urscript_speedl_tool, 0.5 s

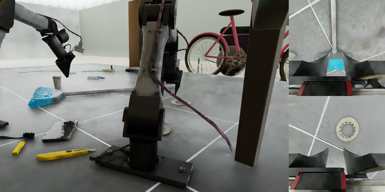R 115 199 885, 14 85 50, 96 0 -28, 54. L -407 136 1043, 47 86 17, 39 -3 -92, 47. Camera 263, 0 24 97, 100 0 0

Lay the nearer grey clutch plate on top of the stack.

speedl(in_tool([0.053, 0.006, 0.035, -0.02, 0.02, 0.02]), a=5) # right
rq_move(87) # right
speedl(in_tool([0.000, 0.000, 0.000, 0.00, 0.00, 0.00]), a=5) # left
rq_move(115) # left
